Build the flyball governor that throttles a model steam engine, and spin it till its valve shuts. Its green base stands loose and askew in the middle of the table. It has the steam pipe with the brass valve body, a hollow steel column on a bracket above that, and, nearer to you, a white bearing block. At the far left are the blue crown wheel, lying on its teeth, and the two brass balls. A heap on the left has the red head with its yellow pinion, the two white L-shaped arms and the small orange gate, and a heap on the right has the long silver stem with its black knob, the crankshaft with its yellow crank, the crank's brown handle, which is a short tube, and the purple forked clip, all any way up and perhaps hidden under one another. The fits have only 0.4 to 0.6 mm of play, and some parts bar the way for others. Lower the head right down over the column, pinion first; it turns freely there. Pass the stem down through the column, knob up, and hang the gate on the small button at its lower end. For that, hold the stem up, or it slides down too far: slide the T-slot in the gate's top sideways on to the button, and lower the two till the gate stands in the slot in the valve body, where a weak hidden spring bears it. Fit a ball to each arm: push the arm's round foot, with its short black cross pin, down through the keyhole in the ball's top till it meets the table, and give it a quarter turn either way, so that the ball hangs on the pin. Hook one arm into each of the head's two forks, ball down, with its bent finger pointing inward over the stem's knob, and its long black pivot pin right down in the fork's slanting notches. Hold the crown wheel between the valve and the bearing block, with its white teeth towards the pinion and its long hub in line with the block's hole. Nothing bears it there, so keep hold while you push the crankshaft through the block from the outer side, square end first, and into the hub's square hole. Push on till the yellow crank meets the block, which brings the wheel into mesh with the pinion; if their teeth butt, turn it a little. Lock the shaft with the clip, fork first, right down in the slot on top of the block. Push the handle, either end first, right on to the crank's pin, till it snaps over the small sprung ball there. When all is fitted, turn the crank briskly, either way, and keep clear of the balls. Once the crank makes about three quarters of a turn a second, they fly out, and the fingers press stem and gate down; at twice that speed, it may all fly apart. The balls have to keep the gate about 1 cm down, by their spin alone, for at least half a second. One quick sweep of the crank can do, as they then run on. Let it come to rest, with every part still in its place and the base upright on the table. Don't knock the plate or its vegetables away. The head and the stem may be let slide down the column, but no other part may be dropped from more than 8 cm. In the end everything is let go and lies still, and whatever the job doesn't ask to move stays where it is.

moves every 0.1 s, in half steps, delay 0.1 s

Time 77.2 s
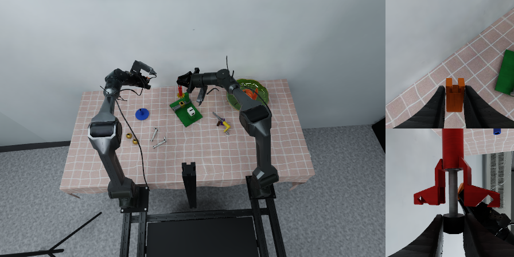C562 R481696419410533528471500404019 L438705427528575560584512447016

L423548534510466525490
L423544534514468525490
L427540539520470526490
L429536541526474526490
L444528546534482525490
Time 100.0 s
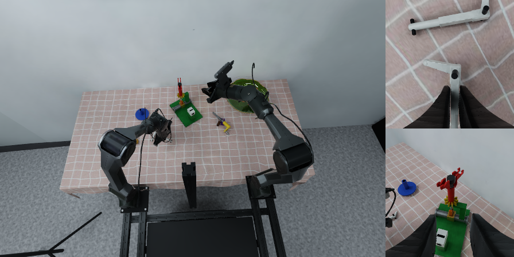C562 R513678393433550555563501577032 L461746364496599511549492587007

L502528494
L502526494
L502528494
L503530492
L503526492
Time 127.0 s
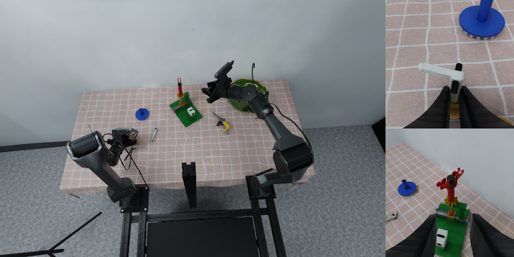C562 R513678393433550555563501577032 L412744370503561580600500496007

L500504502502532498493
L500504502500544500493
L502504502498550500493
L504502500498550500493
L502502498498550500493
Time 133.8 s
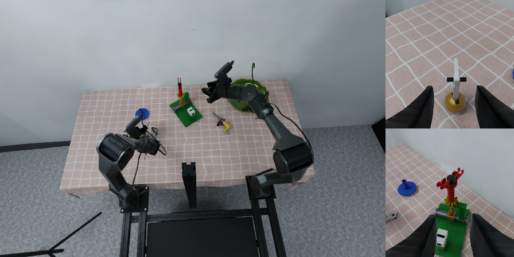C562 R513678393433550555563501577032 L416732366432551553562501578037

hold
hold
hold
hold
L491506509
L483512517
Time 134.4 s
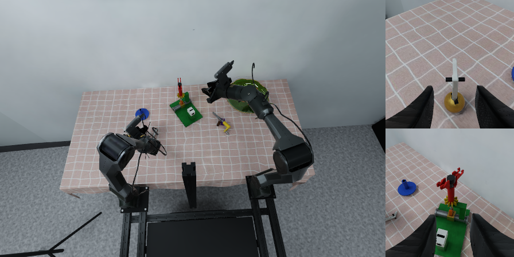C562 R513678393433550555563501577032 L417732367432550553562502578037

L480514521500498498500
L480516521
L489514515
L491514511
L491514511
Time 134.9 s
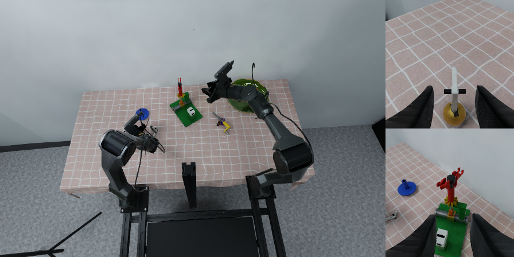C562 R513678393433550555563501577032 L413733370431549553561502579037

L489514511
L489514511
L491514509
L495512508
L498510504
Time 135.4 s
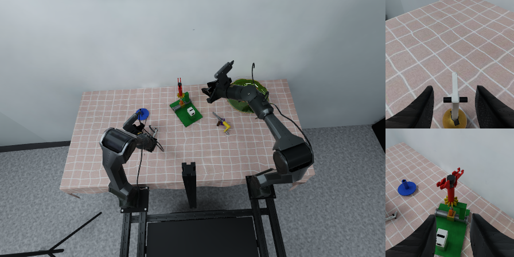C562 R513678393433550555563501577032 L411735371431549553561502579037

L500508502
L500506502
L500506500
L500506500
L502506500
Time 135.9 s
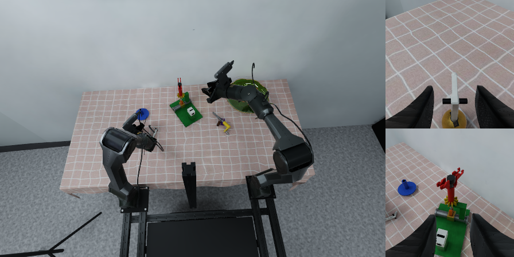C562 R513678393433550555563501577032 L411735372431550553562502579037

hold
hold
hold
hold
L500500500502500500462
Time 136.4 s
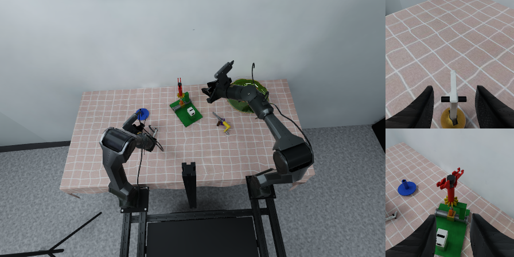C562 R513678393433550555563501577032 L411736372432551553562501579037

L500500500502500500463
L500500500500500500477
L498500498500500502479
L498500498500500502479
L498500498500500502479
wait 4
L500500498502516502490
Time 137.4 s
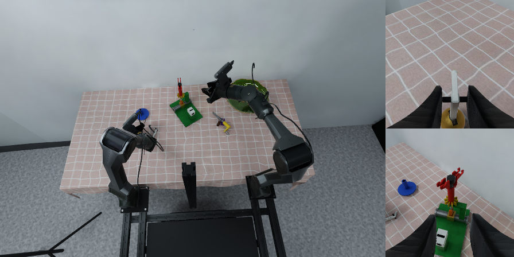C562 R513678393433550555563501577032 L411736372432550553562500579021

L502500496504532504490
L504500500504544504490
L504498502502548500490
L502498502500548498490
L504500500500550498490
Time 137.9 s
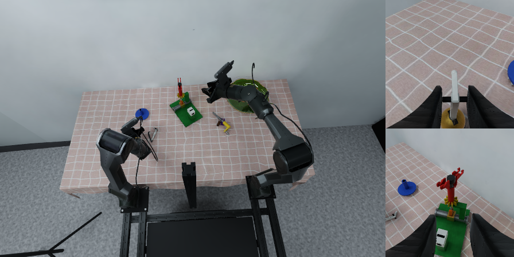C562 R513678393433550555563501577032 L411736372447547571581502559021

L508500501500542496490
L510500501500534498490
L508500501498528498490
L508500501498526498490
L508500501498528498490
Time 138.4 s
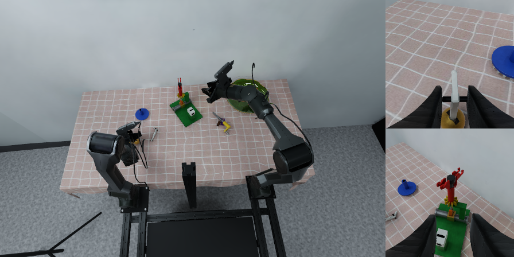C562 R513678393433550555563501577032 L411736372465547581592502539021

L508500501498528498490
L508500501498528498490
L508500499500526498490
L508500499500526498490
L508500499500526498490
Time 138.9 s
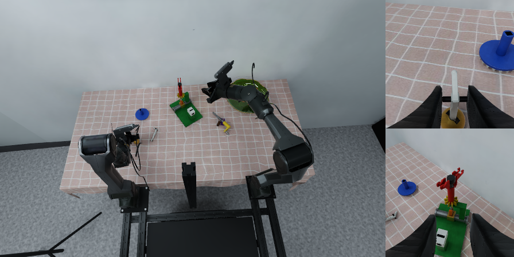C562 R513678393433550555563501577032 L411736372481548586598501521021

L508500501498528500490
L508500501498528500490
L506500502498528500490
L504500502500526500490
L502500504500526502490
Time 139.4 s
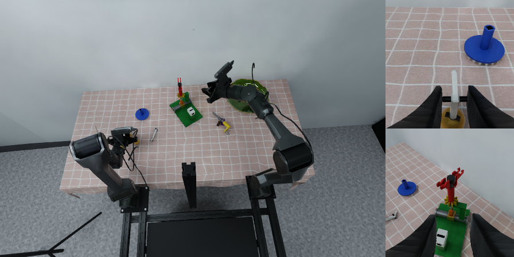C562 R513678393433550555563501577032 L412736372496548588600500504021

L500500504500526502490
L500500504500534502490
L500500504498542502490
L500492502498532502490
L500484502500518502490
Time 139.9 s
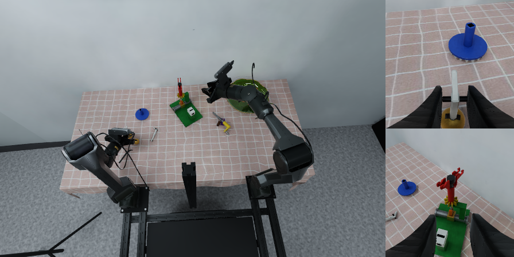C562 R513678393433550555563501577032 L413736372519548586598499479021

L496472502
L492460505
L487466507
L487476507502498506490
L485480509504498506490
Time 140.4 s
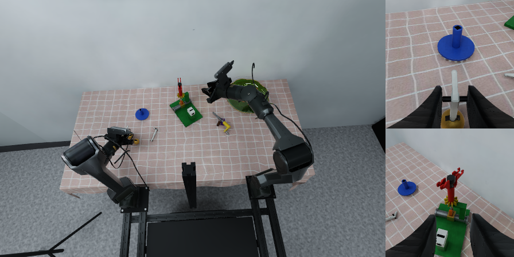C562 R513678393433550555563501577032 L415733371522550584597497476021

L485482511506498506490
L487482511506498506490
L487482511506498506490
L489486509506498504490
L492490505
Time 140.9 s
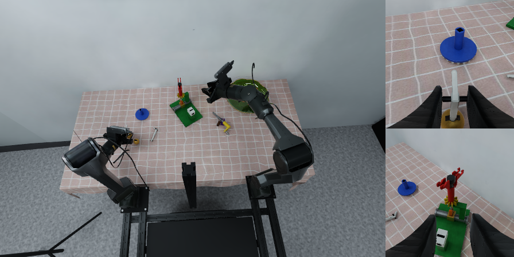C562 R513678393433550555563501577032 L413732372521549584597499476021

L494494504
L496496502
hold
hold
hold
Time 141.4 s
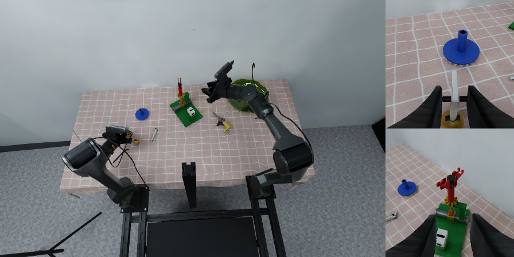C562 R513678393433550555563501577032 L413731372520549585597500477021

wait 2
R512518499496488498500 L504472504498502500490
R524534500494474498500 L508446507
R534534499498462502500 L518458527484502501490
R536522497501456508500 L529486546470502504490
R535502495509458515500 L536508559465498507490
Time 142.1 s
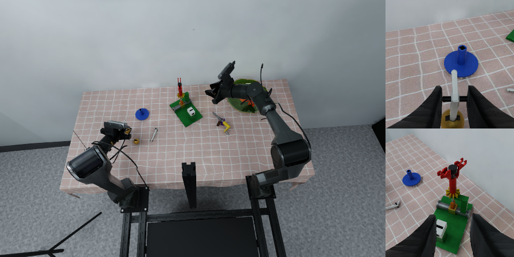C562 R518684394426552543551502586032 L415723376521552583597501475021

R531486494515462519500 L535514563467494512490
R518480495513474515500 L539512561473490512490
R506482494509486511500 L544510560477488512490
R500488496504494506500 L548508556483486511490
R500492498 L548504552487486511490
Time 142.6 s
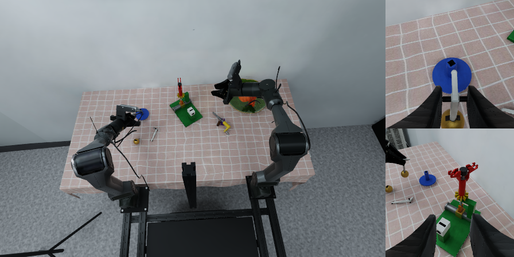C562 R522683394416544533537500593032 L425723390515565574597504477021

R500494498 L550496548491486511490
R500494498 L553490544493484510490
R500496498 L555486540497482508490
L557484536499482508490
L560480531502482506490
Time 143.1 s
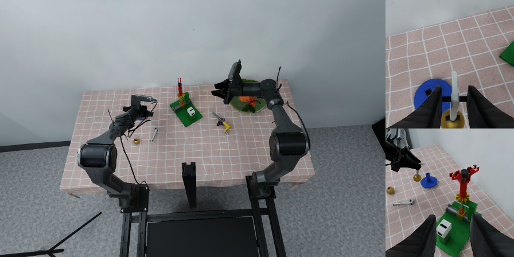C562 R522682393416542533537501593032 L439719399507567574598509482021

L560478525504482504490
L561476521506482504490
L561472517506482504490
L561470513508482505490
L560468509508482503490
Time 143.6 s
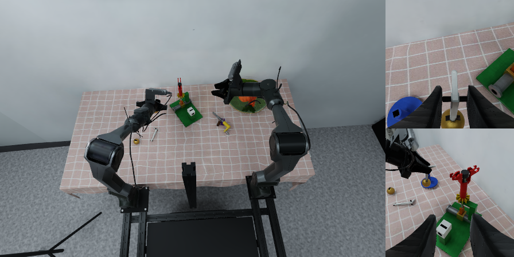C562 R522682393415542533536501593032 L455713403502564577599509490021

L560468501510482501490
L560466499510484501490
L561466493510482499490
L561464491512484499490
L559464486512482497490
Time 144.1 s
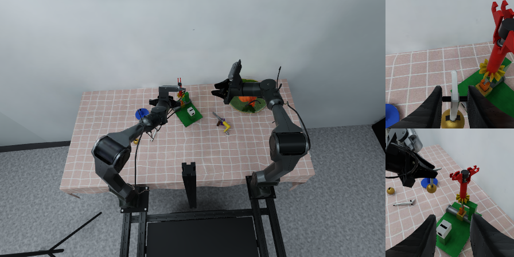C562 R522682393415542533536501593032 L470706402499558581600506497021

L557464486512482495490
L535474493510486499490
L528478496510486499490
L526480498508486499490
L526478500508486499490
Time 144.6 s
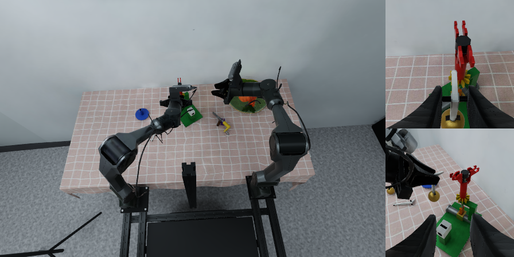C562 R522682393415542533536501593032 L481701401497554584600501503021

L522480500508490499490
L507490509506490500490
L495496518504492502490
L488498521504492504490
L488498521504494506490
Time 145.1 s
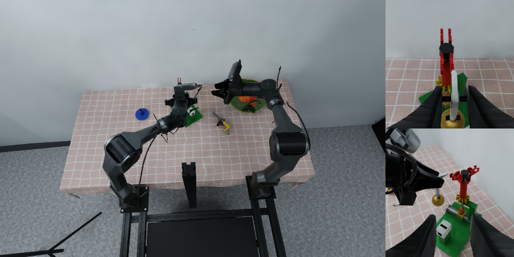C562 R522682393415542533536501593032 L486700402497552585600498505021

L486498523504494506490
L488498523504494506490
L490498521504496504490
L493498515504496504490
L493498512504496504490
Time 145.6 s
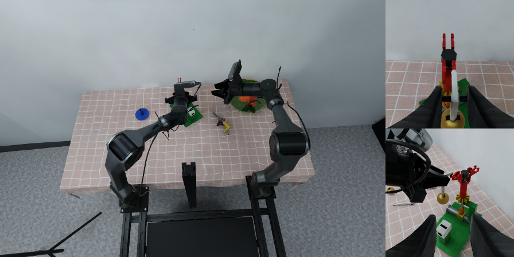C562 R522682393415542533536501593032 L485700405495552585600498507021

L491496507504498506490
L492494505504498506490
L492494505504498506490
L492494505504498506490
L494496506504498504490
L494496504
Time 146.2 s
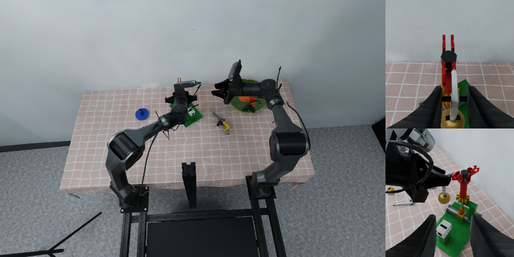C562 R522682393415542533536501593032 L485700405495551586600499506021

L494498504
L494498502
L496500500
hold
hold
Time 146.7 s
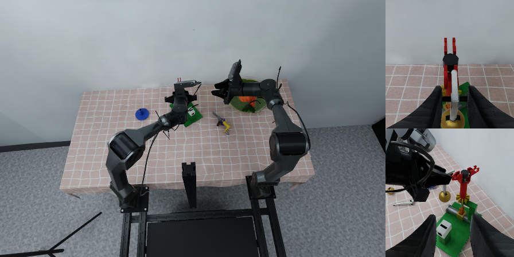C562 R522682393415542533536501593032 L484700406494550586600500507021

hold
hold
L500502504
L497504508
L497504512
L497502514500498500490
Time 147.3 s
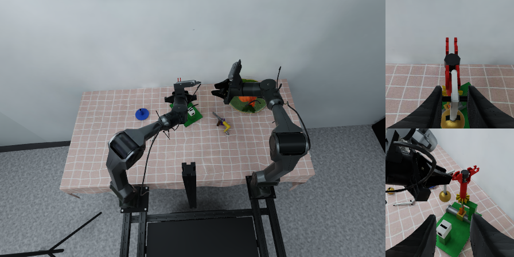C562 R522682393415542533536501593032 L484700406493551586600500508021

L501500512
L503500508
L502500504
L500500504
hold
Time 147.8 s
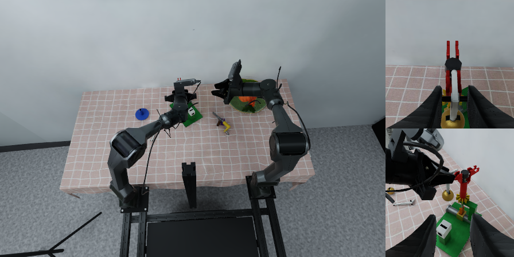C562 R522682393415542533536501593032 L484701408492550586600500509021

L500500504
L502500506
L502500506
L502502506
L502502506
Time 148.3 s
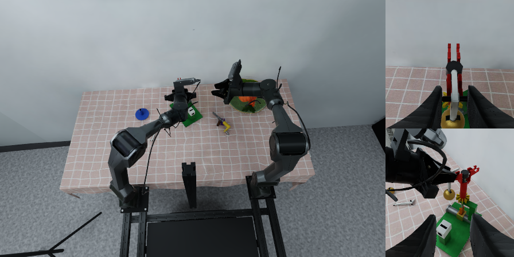C562 R522682393415542533536501593032 L483700409492550586600500510021

L501502508
L503502508
L504502504
L504502502
L506502500
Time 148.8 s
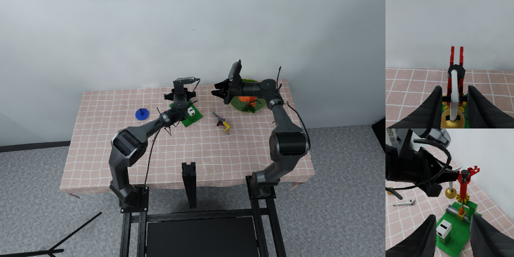C562 R522682393415542533536501593032 L483700411491550586599501510021

L506502500
L506502500
L506502500
L504500500
hold
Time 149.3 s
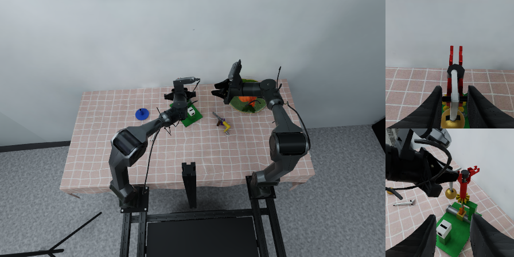C562 R522682393415542533536501593032 L483701411492550586600500509021

hold
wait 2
L500500504
L499498508500502500490
L499500512
L497500514502502502490
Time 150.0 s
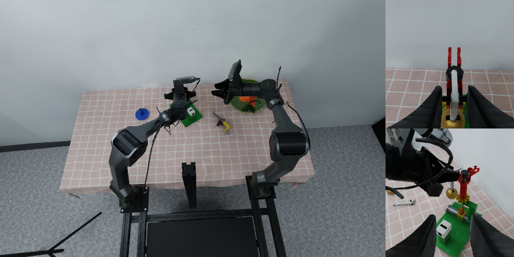C562 R522682393415542533536501593032 L483700412492550586600500509021

L499502512
L499502508
L499500508
L499500508
L500502506
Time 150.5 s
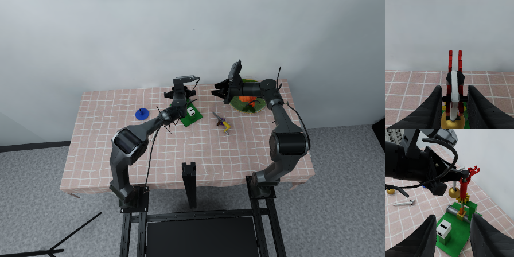C562 R522682393415542533536501593032 L483701413493550586600500508021

L502504502500502500490
L502504500
L502504498
L502506496
L502508496
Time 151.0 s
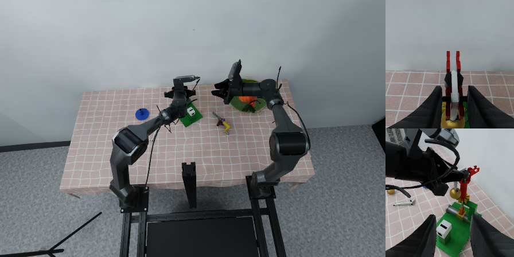C562 R522682393415542533536501593032 L483701414493550586600500508021

L500510494
L501512492
L501512490
L501512490
L501510488
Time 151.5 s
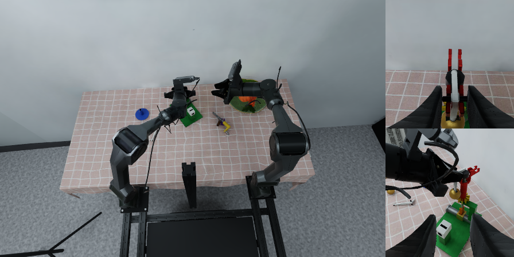C562 R522682393415542533536501593032 L483702414494550586600500508021

L501510488
L499510488
L499508490
L499508492
L499506492
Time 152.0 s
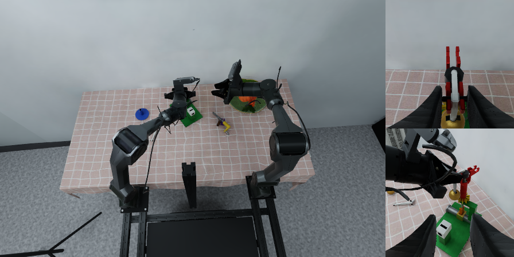C562 R522682393415542533536501593032 L483703413494550586600500507021

L499506492
L498506494
L500502496
hold
hold
